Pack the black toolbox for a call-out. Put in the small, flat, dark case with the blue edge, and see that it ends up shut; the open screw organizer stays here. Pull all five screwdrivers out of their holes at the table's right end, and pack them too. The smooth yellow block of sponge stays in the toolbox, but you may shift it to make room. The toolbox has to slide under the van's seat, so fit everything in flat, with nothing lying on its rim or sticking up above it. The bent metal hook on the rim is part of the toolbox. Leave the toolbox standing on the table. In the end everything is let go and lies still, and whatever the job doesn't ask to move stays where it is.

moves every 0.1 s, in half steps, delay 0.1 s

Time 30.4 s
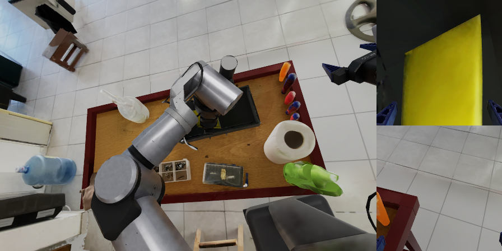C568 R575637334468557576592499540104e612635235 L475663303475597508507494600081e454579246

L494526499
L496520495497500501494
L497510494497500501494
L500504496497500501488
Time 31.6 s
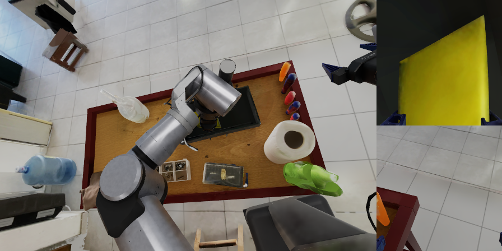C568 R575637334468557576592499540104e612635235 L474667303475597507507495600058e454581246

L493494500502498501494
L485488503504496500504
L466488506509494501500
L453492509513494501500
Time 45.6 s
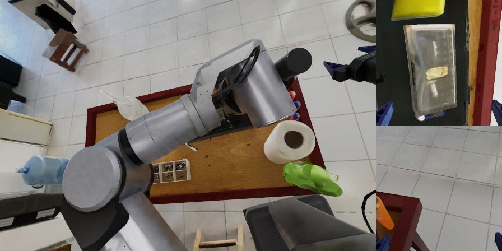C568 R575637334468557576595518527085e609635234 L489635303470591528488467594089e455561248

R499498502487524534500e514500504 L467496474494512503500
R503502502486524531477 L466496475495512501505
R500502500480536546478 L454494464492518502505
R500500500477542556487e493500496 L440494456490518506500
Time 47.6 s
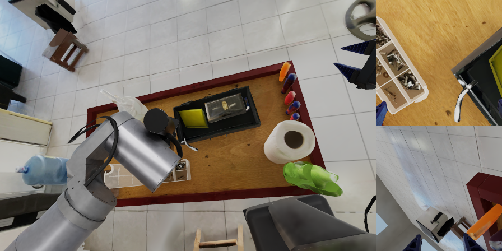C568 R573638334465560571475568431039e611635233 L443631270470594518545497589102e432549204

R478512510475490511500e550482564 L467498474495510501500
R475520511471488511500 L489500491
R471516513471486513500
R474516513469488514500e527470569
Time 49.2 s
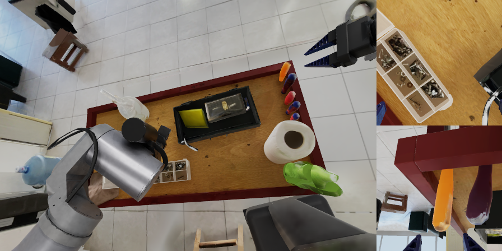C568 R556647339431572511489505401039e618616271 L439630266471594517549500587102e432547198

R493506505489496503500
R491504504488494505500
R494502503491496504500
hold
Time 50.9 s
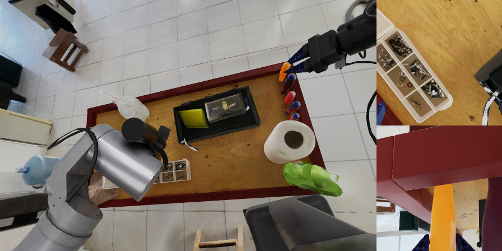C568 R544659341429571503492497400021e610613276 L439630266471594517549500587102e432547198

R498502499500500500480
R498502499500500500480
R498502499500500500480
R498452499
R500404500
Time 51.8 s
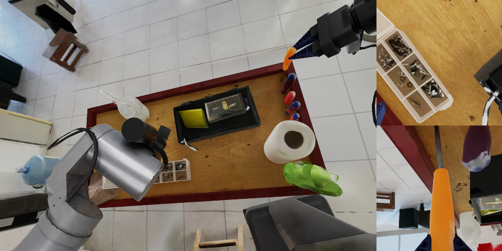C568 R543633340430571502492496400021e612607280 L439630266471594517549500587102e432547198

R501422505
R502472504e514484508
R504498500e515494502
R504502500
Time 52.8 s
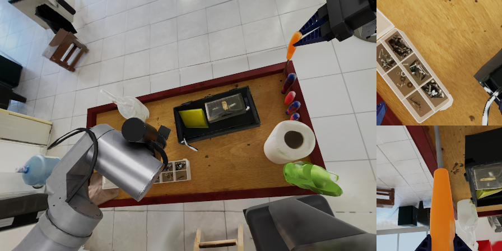C568 R540621337430572502496498400021e614602283 L439630266471594517549500587102e432547198

R471484471539456497490e513480510
R489494491568426498490e526468515
R505504503576422496490
R498502499574420500490
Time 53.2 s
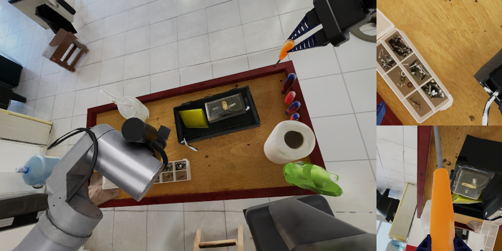C568 R537619333431573500539537416021e614598285 L439630266471594517549500587102e432547198

R499498502574420500490
R499498502574422500490
R500498500574422500490e510474511
R500500500574420500490e513474510
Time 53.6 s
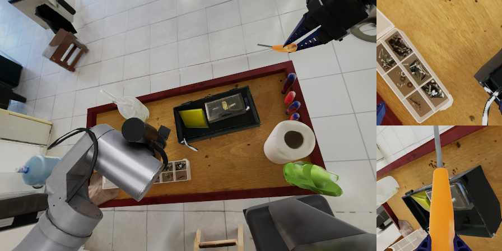C568 R536619333431572500571568483021e615594287 L439630266471594517549500587102e432547198

R501500503575422498490
R500500500575422498490
R500498500577420499490
R499500502576420501490
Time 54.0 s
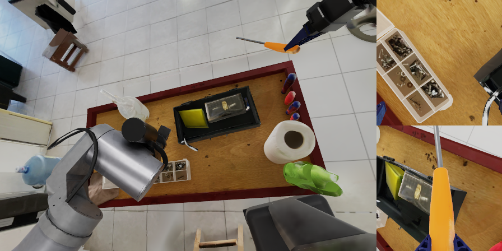C568 R536619333431572500557555561021e616591288 L439630266471594517549500587102e432547198

R499500502574422500490
R500500500575422498490
R484516479546448497490
R465530461516474496490
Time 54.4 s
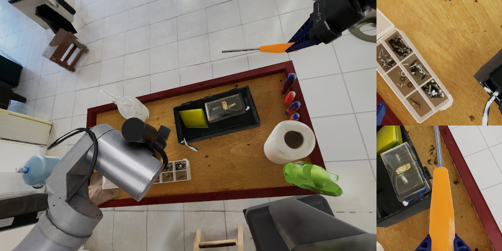C568 R535619332432573500515515598021e617592288 L439630266471594517549500587102e432547198

R453538449506482497490e490514497
R453536449506482497490e488512497
R458538450506482494490
R455538450506482494490
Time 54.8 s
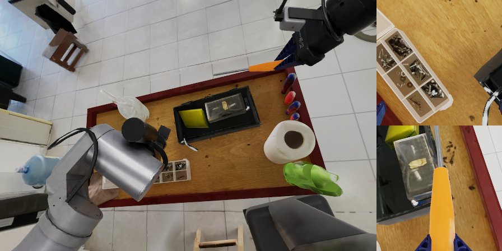C568 R526627322434575495503510599021e615595287 L439630266471594517549500587102e432547198

R456536449506482494490
R456536449507482495490
R453536449506482497490
R453536449505482496490
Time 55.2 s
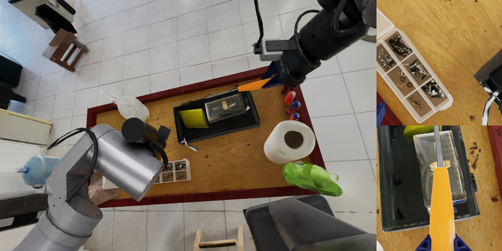C568 R517634313438578490491505599021e609598286 L439630266471594517549500587102e432547198

R455536450506482494490
R455534450507482495490
R459542455506484497490
R463552460506484497490
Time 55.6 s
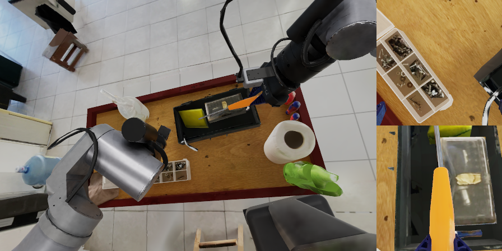C568 R509642303442580487480501598021e603601285 L439630266471594517549500587102e432547198

R475544471502490497490
R489552484
R494566494500498500490
R500560493
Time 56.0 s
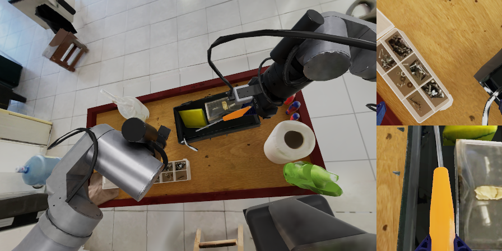C568 R505653300443581485475500597021e600604282 L439630266471594517549500587102e432547198

R499542495
R498536499
R500528496
R502516497
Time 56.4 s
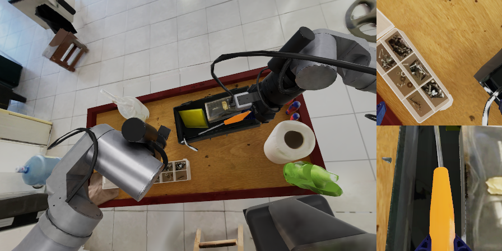C568 R505660300443581485475501597021e600607280 L439630266471594517549500587102e432547198

R499506497500498500514
R499504497501498498507
R498502496500500500505
Re496506495
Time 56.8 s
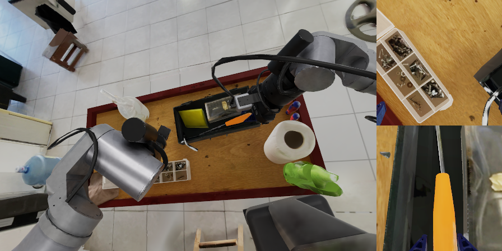C568 R505660299443581485475500597028e600608280 L439630266471594517549500587102e432547198

hold
hold
hold
R511466504
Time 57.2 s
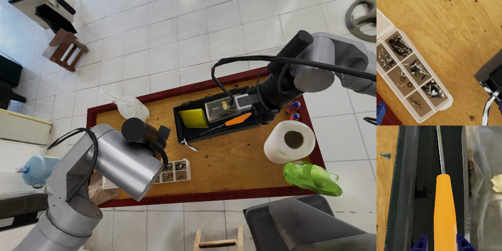C568 R505660299443581485475500597027e601607280 L439630266471594517549500587102e432547198

R522430506
R526410515
R526412511
R528412512503500499509
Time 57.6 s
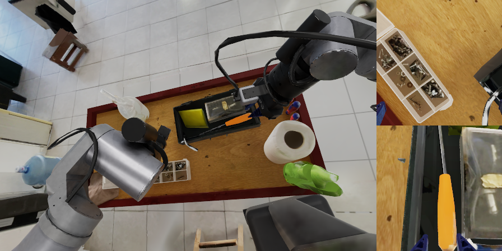C568 R510646300444581484474501597027e603603283 L439630266471594517549500587102e432547198

R527412513503500499509
R515446511502500501506
R505482507
hold
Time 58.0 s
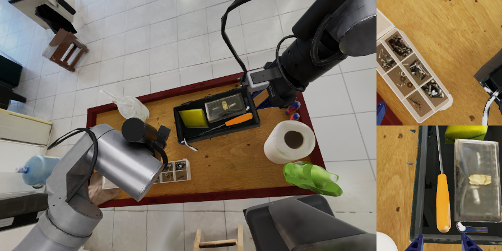C568 R513634301444581485474500597036e605598286 L439630266471594517549500587102e432547198

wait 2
R502500501474540494500
R502500501448578486500
R498500499437588484500
R497500501437588484500
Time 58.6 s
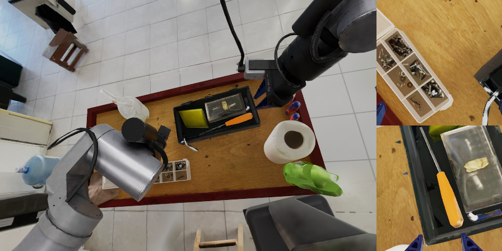C568 R514635302444581485520531593036e603599285 L439630266471594517549500587102e432547198

R497500501437590484506
R498500499437588484506
R498500499437588484500e505502499
R498502499437590484500e510502499
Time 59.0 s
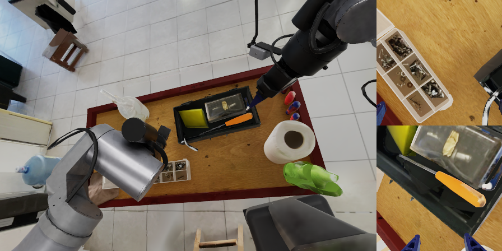C568 R513634302443581485573558537042e602601284 L439630266471594517549500587102e432547198

R501504503440588484500
R500502500439588485500
R497498498439588485500
R497500498437588484500
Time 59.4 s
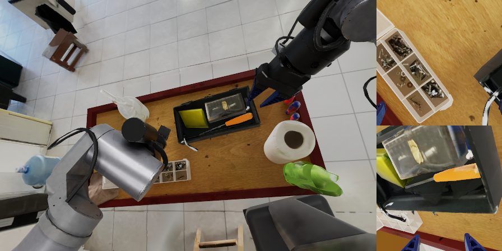C568 R514635302444581485578546458042e604603283 L439630266471594517549500587102e432547198

R522496513455562494500
R547494527473536503500e553504496
R560498540478530506500e563500495
R557502538478530506500
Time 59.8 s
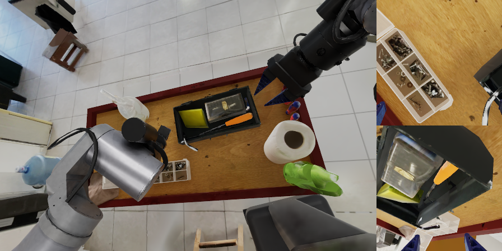C568 R521634307439578485557530424042e611606281 L439630266471594517549500587102e432547198

R558506536476530505500
R557506538478530506500
R554512539478530506500
R553518536476530505500
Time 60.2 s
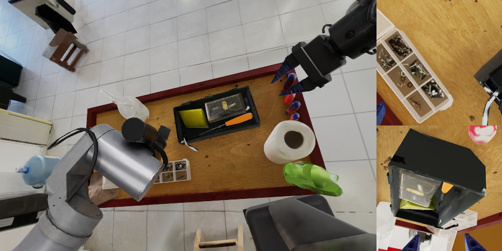C568 R533635314433573486539518409042e619607278 L439630266471594517549500587102e432547198

R553522536476532505500
R553524536476532505500
R552528533476530505500
R551532535477530507500
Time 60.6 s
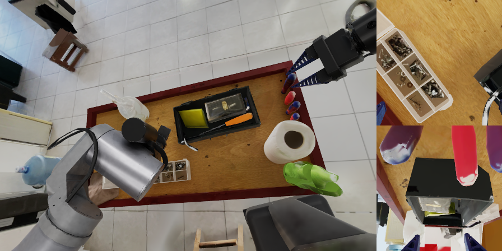C568 R544640320428569489518502402042e625610274 L439630266471594517549500587102e432547198

R547534530478528506500
R540532526482524503500
R529526522486520504500
R518516513492512502500
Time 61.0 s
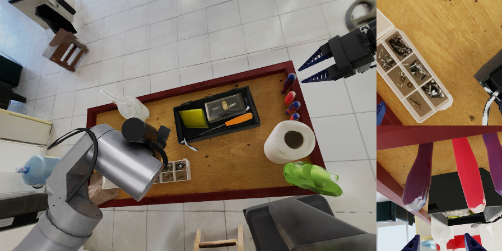C568 R552646326424565493501490401042e629612271 L439630266471594517549500587102e432547198

R516512509492510502500
R515510511492510502500
R516514512493510500500
R513510510495508501500
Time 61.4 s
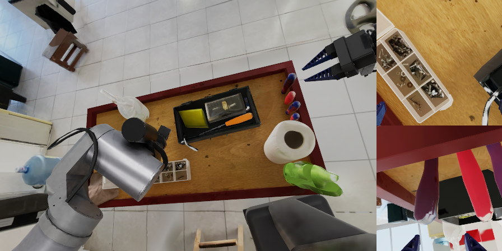C568 R554649327423564494495485401042e629612270 L439630266471594517549500587102e432547198

R509508508496506502500
R508508507496506502500
R508508507497506501500
R508508507496506500500
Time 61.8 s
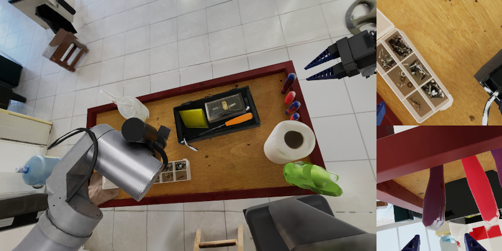C568 R556650329423563495492482402042e630613269 L439630266471594517549500587102e432547198

R508508507495506501500
R506504506
hold
hold
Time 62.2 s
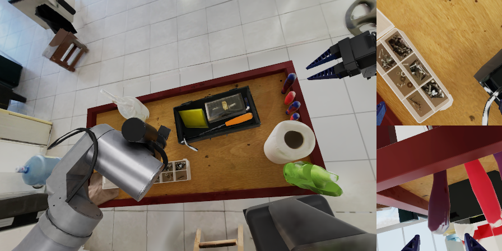C568 R557651329422563496489480403042e629613269 L439630266471594517549500587102e432547198

hold
R475518499
R453538498
R438548491
R456532495
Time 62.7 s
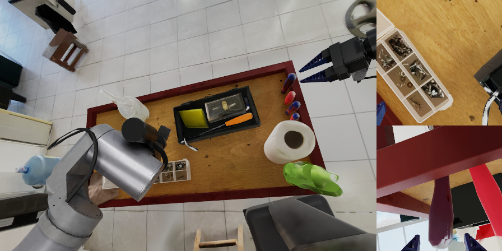C568 R550657329422562496489480403042e626615269 L439630266471594517549500587102e432547198

R473518495
R482514499
R479514497
R487508499501498498460
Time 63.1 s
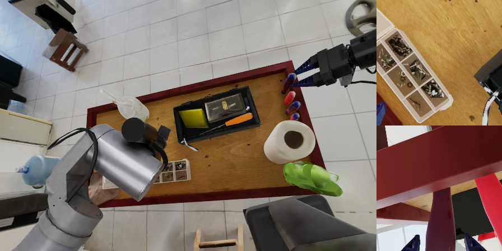C568 R546661329422562496489480403042e623616269 L439630266471594517549500587102e432547198

R494502499501498498460
R498500499500500500472
R498502499500500500476
R498502499500500500476
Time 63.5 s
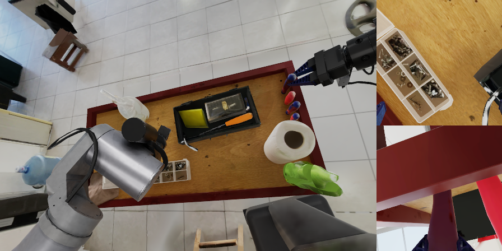C568 R545661329422563496489480403025e623615270 L439630266471594517549500587102e432547198

R498500499500500500476
R498452499
R498404499
R499374502
R499374502
R501376503
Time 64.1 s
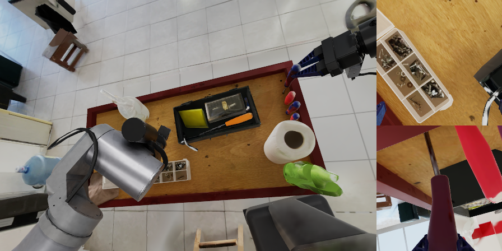C568 R545640328422563495488479403025e626612272 L439630266471594517549500587102e432547198

R501376503e501464531
R501424503e495478520
R500474504
R503500499
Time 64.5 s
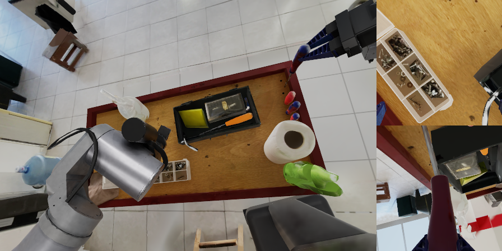C568 R545625329422562496489480403025e626607276 L439630266471594517549500587102e432547198

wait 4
R481486484505494496490
R460472470509488489490
R444462460512482488490
R464474474509488493490
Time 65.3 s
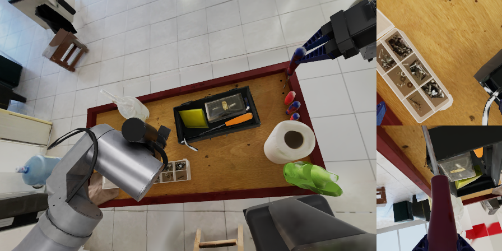C568 R539620324426567494494485401025e625605278 L439630266471594517549500587102e432547198

R485490489538462502490
R497500498570434506490e505480512
R498500499579426507490e504476514
R499502502579428507490
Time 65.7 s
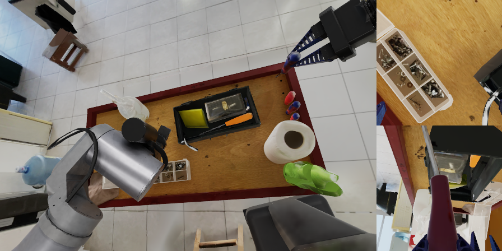C568 R537619323427568494533528410025e623602281 L439630266471594517549500587102e432547198

R498500499578426506490
R498498499578426506490
R497498501579426507490
R498498499579424507490
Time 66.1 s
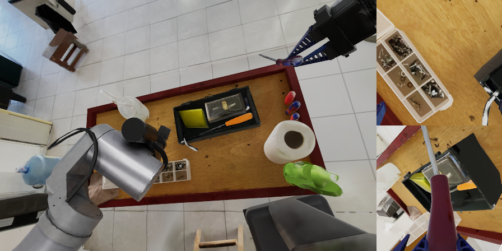C568 R537619323427568493566569470025e622599283 L439630266471594517549500587102e432547198

R500500500579426507490
R499500502581426508490e510482506
R500500500579426507490e513482505
R498498499579426507490
